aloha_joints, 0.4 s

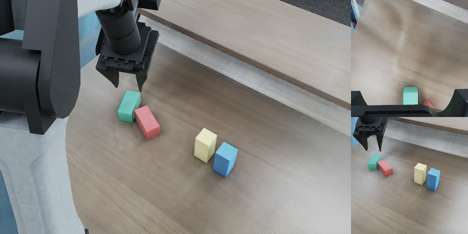R joints 27 110 82 -46 1 4, 342 172 67, 26 11 -96, 38 -92 0, 48. Camera 8 -182 594, 49 35 -80, 58 -81 0
[0.470, 1.922, 1.438, -0.800, 0.025, 0.074, 0.65]

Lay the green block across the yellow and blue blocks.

[0.470, 1.987, 1.404, -0.721, 0.022, 0.071, 0.66]
